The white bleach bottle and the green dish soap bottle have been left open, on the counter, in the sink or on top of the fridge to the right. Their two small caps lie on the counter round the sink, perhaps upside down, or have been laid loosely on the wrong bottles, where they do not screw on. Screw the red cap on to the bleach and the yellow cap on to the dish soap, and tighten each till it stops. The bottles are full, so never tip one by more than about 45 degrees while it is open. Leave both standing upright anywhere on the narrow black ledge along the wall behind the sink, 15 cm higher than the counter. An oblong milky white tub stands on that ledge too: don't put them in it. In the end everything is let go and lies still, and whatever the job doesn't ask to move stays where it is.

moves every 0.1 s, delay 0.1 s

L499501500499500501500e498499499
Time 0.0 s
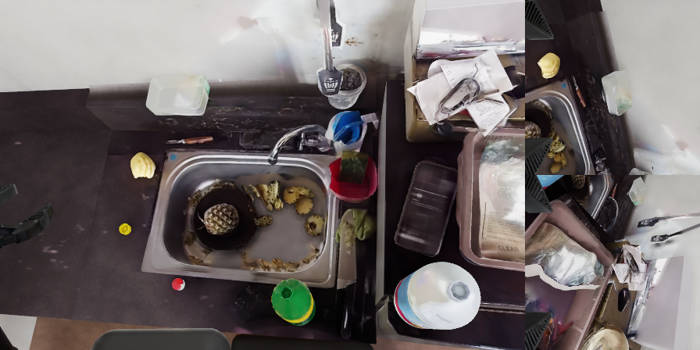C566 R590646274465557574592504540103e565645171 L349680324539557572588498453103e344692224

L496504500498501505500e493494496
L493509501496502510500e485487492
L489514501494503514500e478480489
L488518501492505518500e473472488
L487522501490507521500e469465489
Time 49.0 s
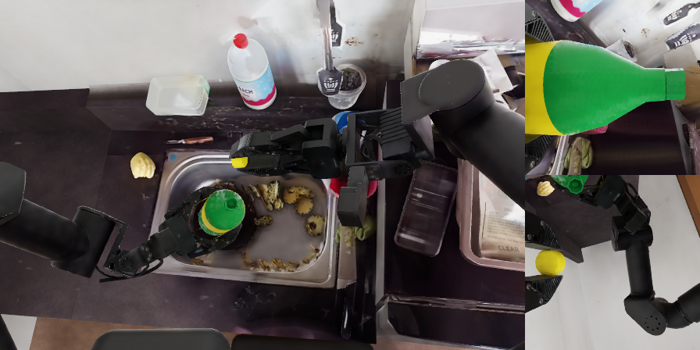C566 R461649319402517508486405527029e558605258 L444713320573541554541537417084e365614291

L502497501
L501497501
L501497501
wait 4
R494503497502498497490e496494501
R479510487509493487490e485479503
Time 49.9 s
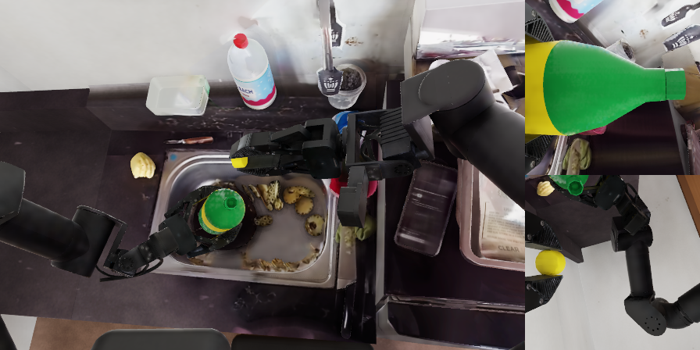C566 R460649319402518508485405527029e556603258 L444713320574540554541537417084e365614291

R465520476518486476490e469460503
R463527470527480467490e454444498
R473533474534477461490e442437489
R488532483538477460490e435436477
R501526494537478462490e434443468
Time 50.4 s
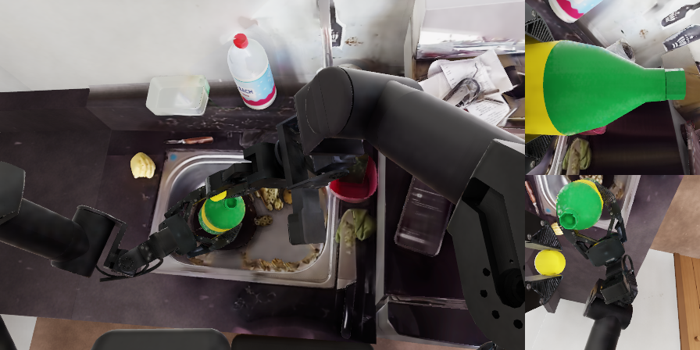C566 R447664309424565501437426477029e538582257 L444713320574540554541537417084e365614291

R511518503533480465490e438456464
R514510507527484473490e450470467
R509503505517490484490e469483476
R505500501506496493490e487493489
R502500500
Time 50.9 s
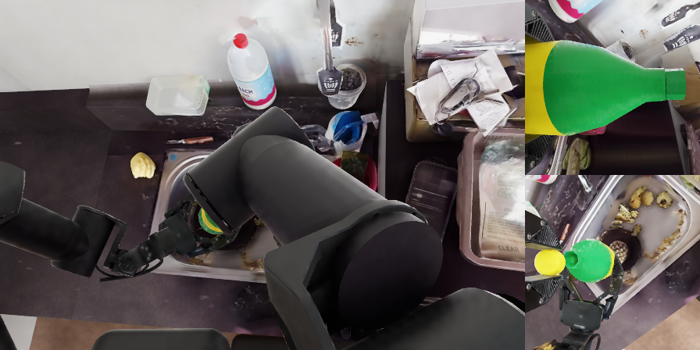C566 R451672311459589520426480435029e514565244 L444713320574540554541537417084e365614291

hold
hold
hold
R500499501510480496490
R500499501519459491490
R497499495520453490490e530508506
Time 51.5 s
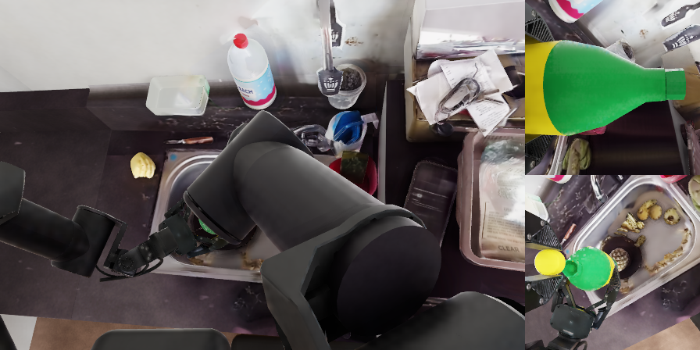C566 R453672312461589522441493420029e515565244 L444713320574540554541537417084e365614291

R496500495520453491490e533511508
R494501494519453492490
R497503493519453490490
R498502494510474495490
R499502496501495500490
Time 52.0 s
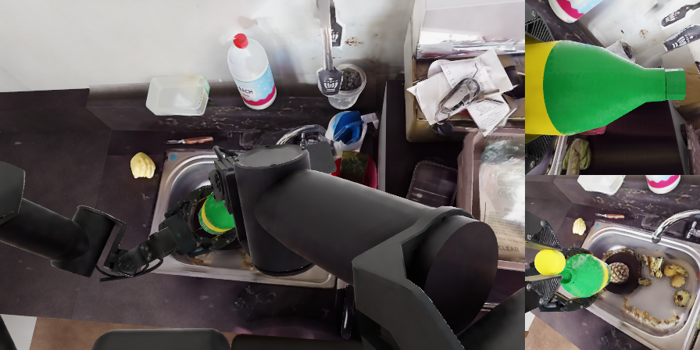C566 R452671312460589522521532408029e526568245 L444713320574540554541537417084e365614291

R500502498
R500502498
R500502498
R500502499
hold
hold
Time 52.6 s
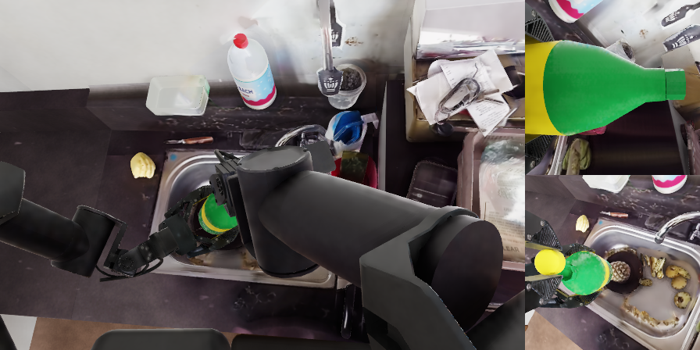C566 R452672311460589521524532408029e527568245 L444713320574540554541537417084e365614291

hold
hold
R502505498500500500505
R503511496
R504514494
R501513497
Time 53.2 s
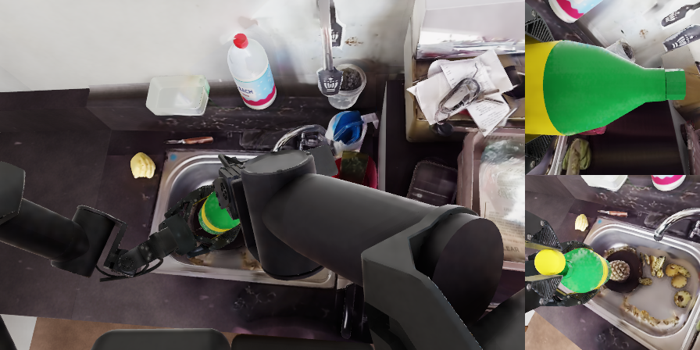C566 R452674310459589521523532408029e528569246 L444713320574540554541537417084e365614291

R498511500
R496511502
R495510503
R497506503e502507510
R498504502497507501500e503506509
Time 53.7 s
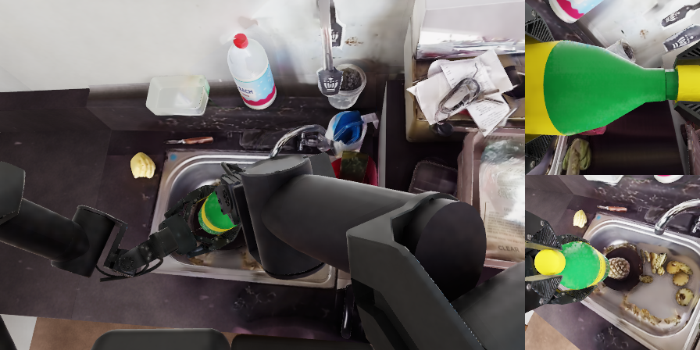C566 R451680310459589521523532408029e526570249 L444713320574540554541537417084e365614291

R497505502493514503500
R498504502486529506500
R499502502481542509500 L502498499
R500501501479545510500 L503498499
R500501501479546510500 L503498499
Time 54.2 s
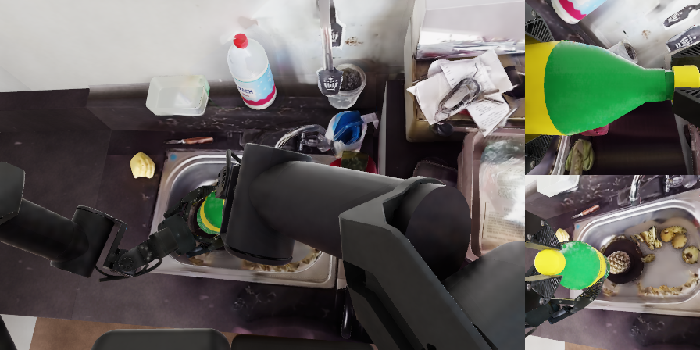C566 R450681310459589520471508405029e525572252 L443713320573541554541538417084e365614291

R500501502479547510500 L502498499
R501501502479546509500e507508508 L502498500
R502502502478546510500e512509508 L502499499
R501502502478546511500
R501502502479547510500
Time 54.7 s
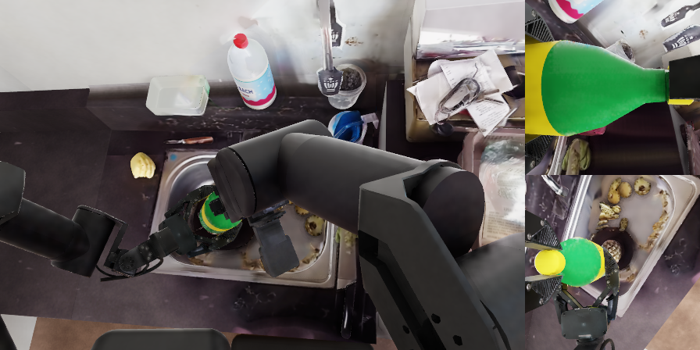C566 R450681310459589520411467468029e527574255 L444713320574540554541537417084e365614291

R501501501479547510500 L499502500
R502501501485533507500e508502497
R501502501492519504500e507503500
R499502501487530507500 L499502500
R500501501481543510500
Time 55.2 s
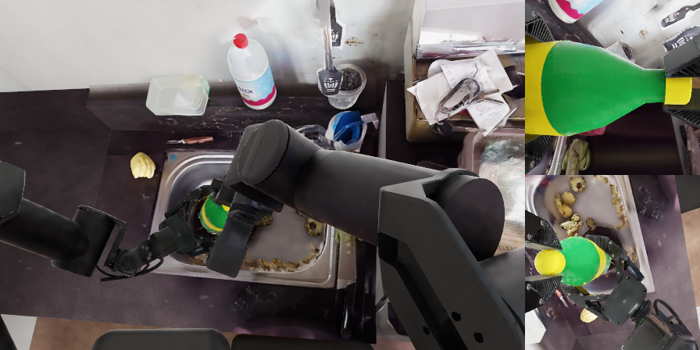C566 R450681310459589520421454541029e530574253 L444713320574540554541537417084e365614291

R500500501480546510500
R500499501480546510500
R499498501480546510500
R498498501480546510505
R498497502480545509500
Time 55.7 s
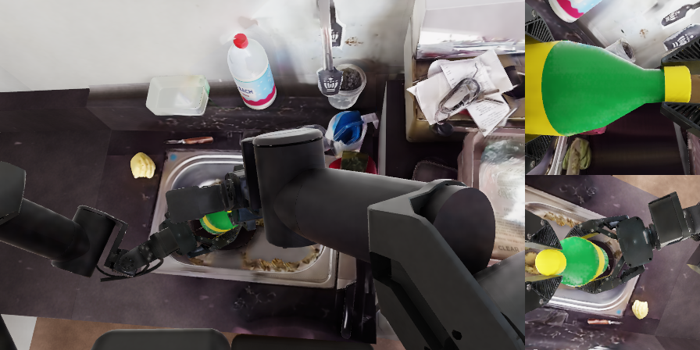C566 R451682310459589520495476597030e529573252 L444713320574540554541537417084e365614291

R498497504480546510500
R498497504485536508500e500503504 L498500501
R500498504489526505500e503504504 L498501501
R499498504491521505540 L498501501
R499497505493518504540 L498501500
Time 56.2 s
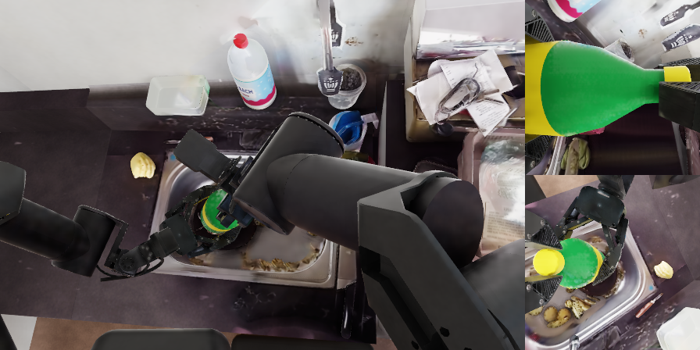C566 R450682310460589520559509580034e527573253 L445712320574540554541537417084e365614291

R503493502497510502540 L498501500
R506488501500502500540
R506487500501500500535
R505486501501500500524e509499493
R505485500501500500511e509499492
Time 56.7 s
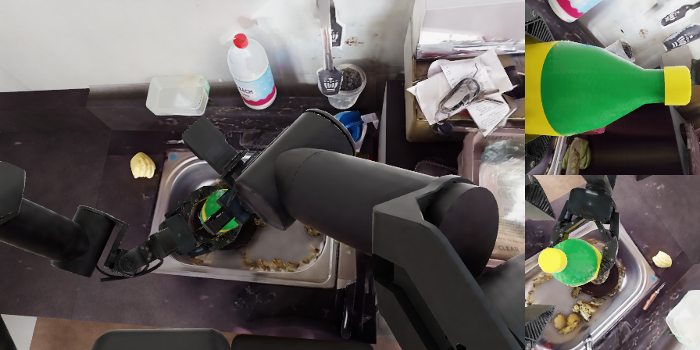C566 R452679309460590520568515572096e529572251 L444713320574540554541537417084e365614291

R503485501
R501491502
R500495502
R499497502
R499497502
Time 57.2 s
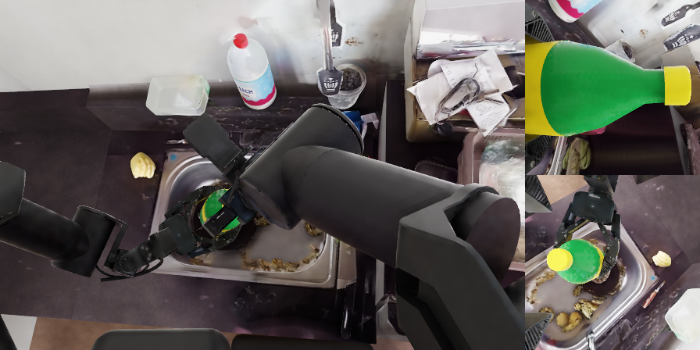C566 R454675309460589520568514572104e531572249 L444713320574540554541537417084e365614291

R499498502
R499498502
R499498501
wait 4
L496500511501498500490e496501498
L483498540502492500490e483503493
L461494578503483499490e467507486
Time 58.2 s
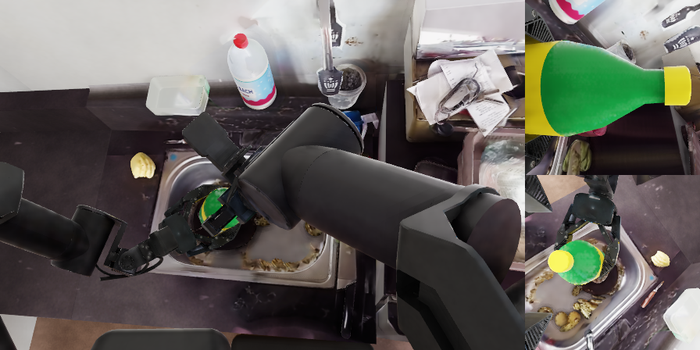C566 R453675309460589521568514572104e531572249 L443713323572541556542538418084e362615290

L433485606503475497490e455511478
L404476617503470493490e449514470
L379467612503467490490e448518464
L420478563502480493490e469511476
L415477547501481491490e473511475
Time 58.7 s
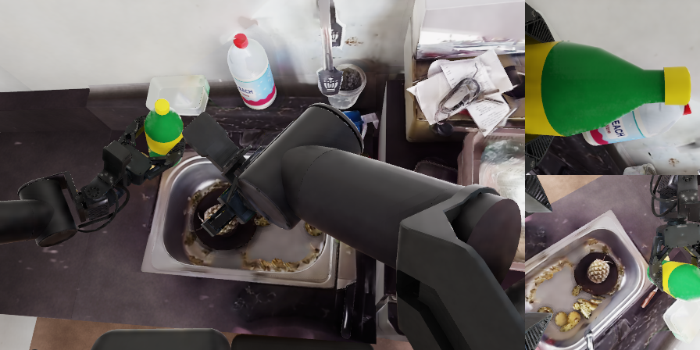C566 R453674309460589521568514572104e531572249 L403705373544534583577534446084e342620278

L396472547500478487490e470514470
L377469545502474488490e471515468
L425479521502486491490e483510479
L471488508502495496490e493505492
L495495503
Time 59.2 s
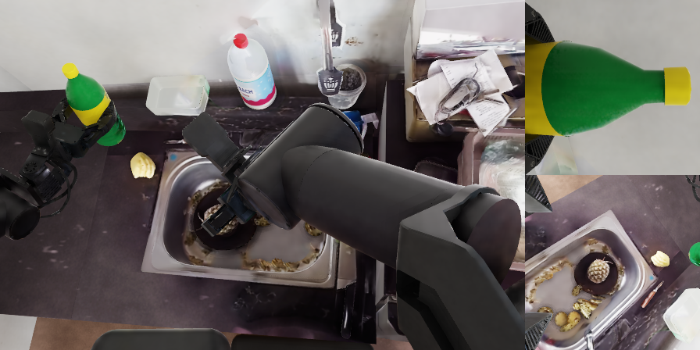C566 R453674309460589521568514572104e531572249 L361696390522529593594519472084e331626267

L501498501
L500498501
L500498501
L501498501
L500498501
hold
L497498506501499499490e502501504
L489498522501495497490e509505513
L482497539501492494490e517512524
L484497547503491491490e523519530
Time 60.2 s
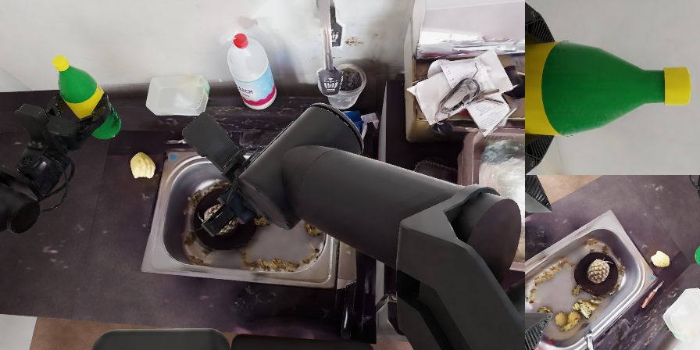C566 R453674309460589521568514572104e531572249 L357694397518527595596515477084e333628270

L488500545504491489490e526524530
L494506535503492489490e524525524
L498508521502495493490e516519515
L501507508500498497490e508509506
L501504501
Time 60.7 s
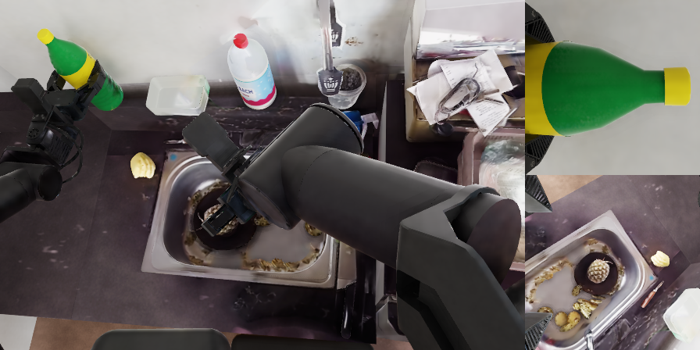C566 R453674309460589521568514572104e531572249 L352693414509519598600500491084e343637281

hold
hold
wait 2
L499506504e505507504
L499521511e516522511
L502535514e525535515
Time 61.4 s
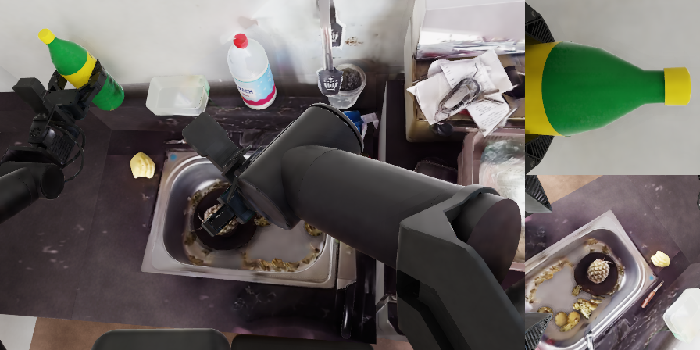C566 R453674309460589521568514572104e531572249 L351694416508519598600499492084e344639282

L505535509e523533511
L505522503e512518505
L501508500
hold
hold
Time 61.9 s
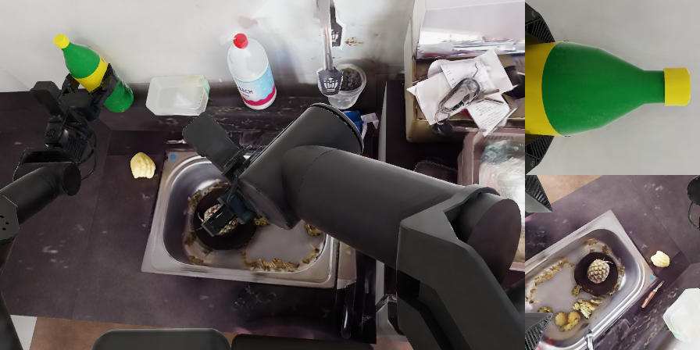C566 R453674309460589521568514572104e531572249 L353704419508520598600499492084e351648285

hold
L499501500500500500520
L499500500500500500520
L499501499500500500518
L501505498499500500509
L501505498
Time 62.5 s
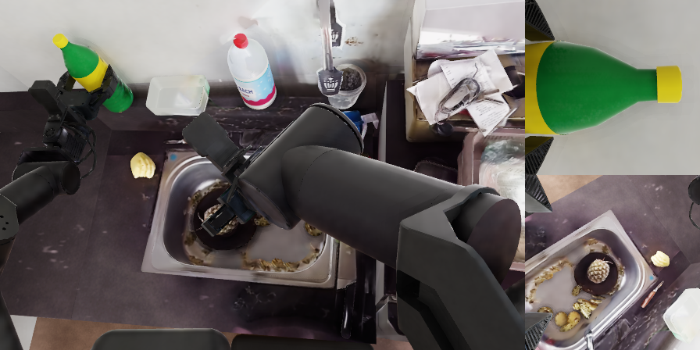C566 R453674309460589521568514572104e531572249 L352702420508518598600499492102e351648285

L500503499
L500502499
hold
hold
hold
hold
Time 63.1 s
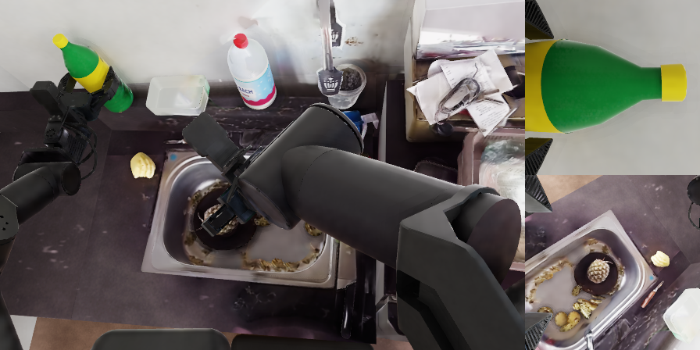C566 R453674309460589521568514572104e531572249 L352703419508519598600499492104e351647285

hold
L500497495
L499494490
L497490488
L497489488
L498489489
L498489489
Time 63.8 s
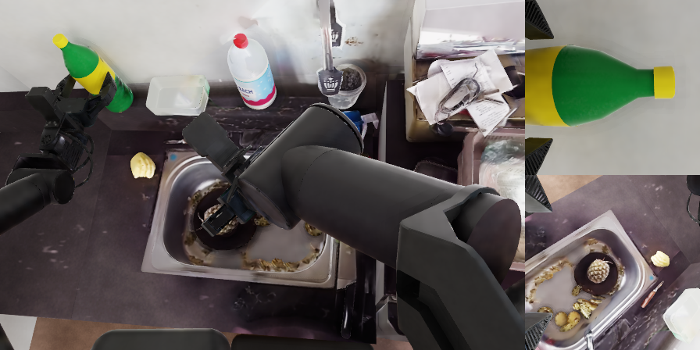C566 R453674309460589521568514572104e531572249 L352701414508520598600500492104e346643282

L499489488
L498489488
L498489489
L498488489
L499489488
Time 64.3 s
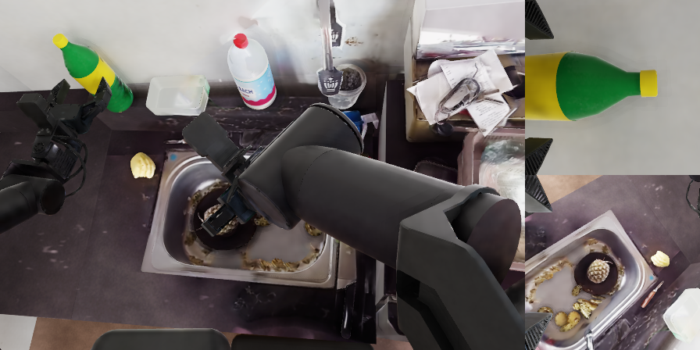C566 R453674309460589521568514572104e531572249 L352698408508520598600500492104e340638278

L498489488
L498492494
L499494499
L500497501
hold
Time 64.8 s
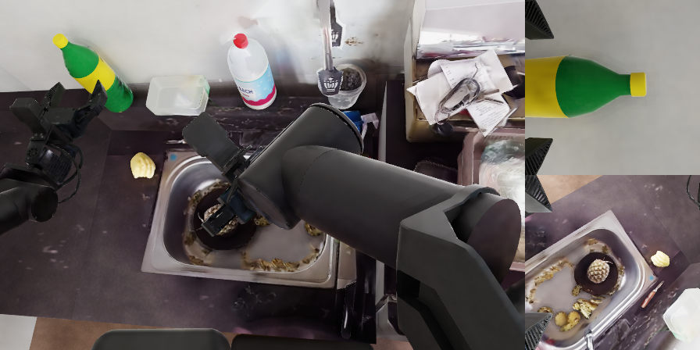C566 R453674309460589521568514572104e531572249 L351695404508519598600499492104e337635275

hold
hold
hold
hold
hold
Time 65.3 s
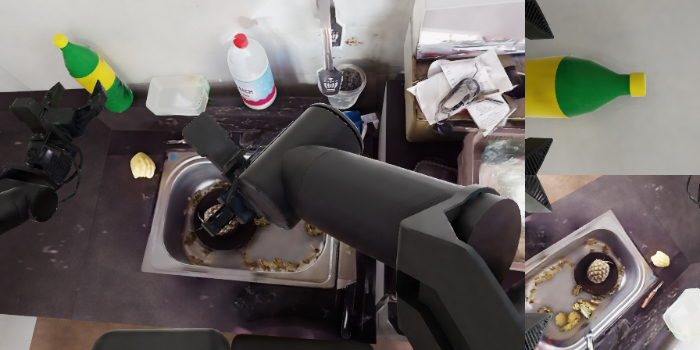C566 R453674309460589521568514572104e531572249 L351695404508519598600499492104e337634275

hold
hold
hold
hold
hold
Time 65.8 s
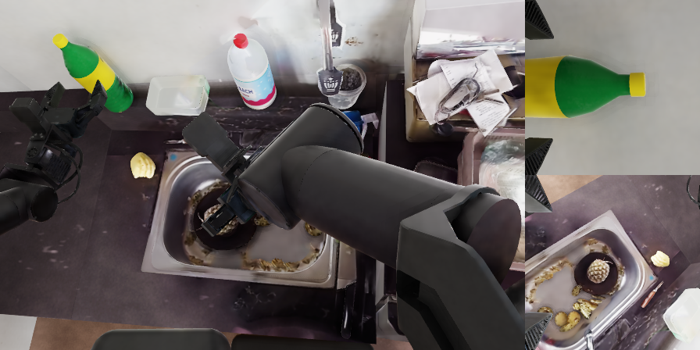C566 R453674309460589521568514572104e531572249 L351694404508519598600499492104e337634275

hold
hold
hold
hold
hold
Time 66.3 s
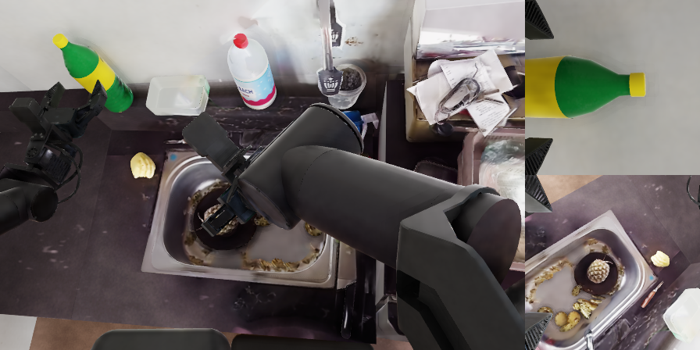C566 R453674309460589521568514572104e531572249 L351694404508519598600499492104e337634275

done
